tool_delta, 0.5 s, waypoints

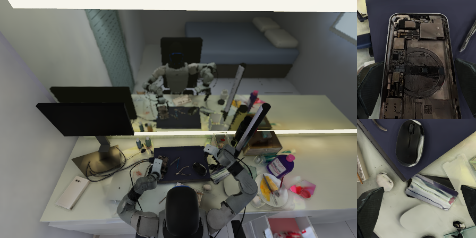R 210 826 389, -22 97 14, 55 0 84, 82. L -97 949 414, 17 61 77, 98 0 -22, 71. Camera 995, 1 76 65, 100 -2 0

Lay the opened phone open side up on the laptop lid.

R500500500500500500501 L486500510500500500511
